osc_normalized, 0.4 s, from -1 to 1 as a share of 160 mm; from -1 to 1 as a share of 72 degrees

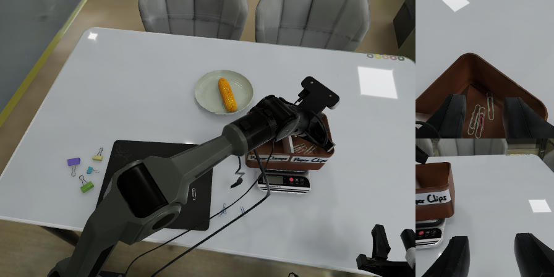R 191 -289 177, 95 0 -32, 1 -100 3, 36. L 423 -141 178, 51 -51 -69, -71 -70 -1, 29. Camera 4 35 733, 52 9 -85, 18 -98 0

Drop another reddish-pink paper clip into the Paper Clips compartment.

[0.000, 0.000, 0.000, 0.000, 0.000, 0.000, 0.14, -0.030, 0.042, 0.005, 0.000, -0.002, -0.001, -0.11]
